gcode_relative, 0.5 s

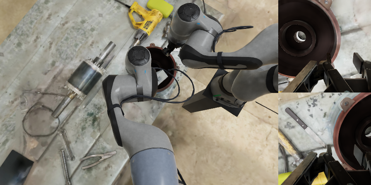R 348 -278 194, 0 -1 -100, 24 97 -1, 46. L 410 -58 201, 4 1 -100, 23 97 2, 46. Camera 279 108 1130, 9 -13 -99, -82 -57 0

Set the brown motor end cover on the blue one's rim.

T1 G91 G1 X-0.4 Y0.5 Z0.1 A0.0 B0.0 C0.0 S45.7
T2 G91 G1 X0.4 Y-1.0 Z0.2 A0.0 B0.0 C-0.2 S46.2
